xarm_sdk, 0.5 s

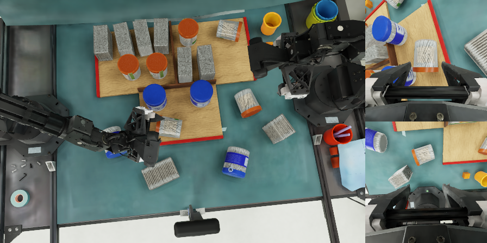R 6 -258 229, 1 7 -100, 100 -2 0, 66. L -69 77 84, 22 -62 -75, -86 24 -45, 66. Camera -236 12 930, 21 -1 -98, -10 -99 -1
right.set_servo_cartesian([5.8, -258.3, 229.2, 179.7, -3.8, 88.6])
right.set_gripper_position(846)
left.set_servo_cartesian([-69.3, 76.8, 83.9, -149.0, -28.7, -122.0])
left.set_gripper_position(839)

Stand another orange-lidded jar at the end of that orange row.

right.set_servo_cartesian([5.8, -258.4, 229.2, 179.7, -3.9, 88.7])
right.set_gripper_position(850)
left.set_servo_cartesian([-57.1, 46.4, 46.5, -148.8, -28.6, -122.1])
left.set_gripper_position(850)
